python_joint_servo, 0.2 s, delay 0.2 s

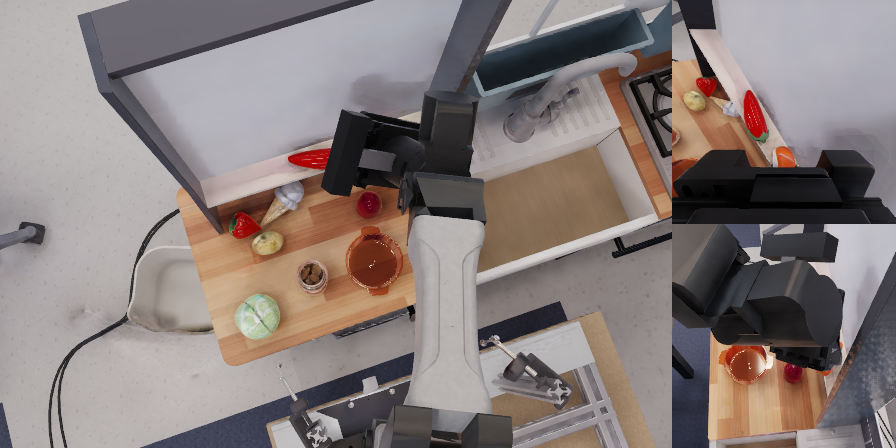R joints -23 92 71 -34 -30 -79, 395 -116 154, 64 27 -72, 73 -49 47, 31. Camera 154 41 966, 19 -7 -98, -29 -96 1
arm.servo_j([-0.403, 1.613, 1.231, -0.597, -0.527, -1.376])
arm.gripper.move(0.031)

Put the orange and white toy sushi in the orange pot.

arm.servo_j([-0.421, 1.500, 1.177, -0.799, -0.514, -1.446])
arm.gripper.move(0.000)
